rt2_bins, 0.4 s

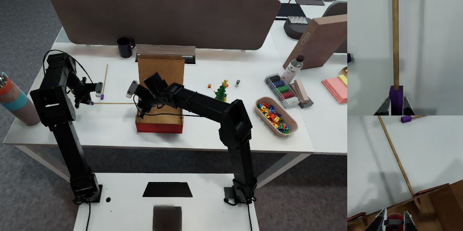R 359 128 129, 35 61 -72, 92 -35 15, 18. L 396 376 76, -1 -19 -98, -100 -3 2, 11. Camera -182 -1 871, 54 -2 -84, 0 -100 3

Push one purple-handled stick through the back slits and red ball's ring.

0 128 128 128 128 128 128 220 128 122 128 128 128 128 255
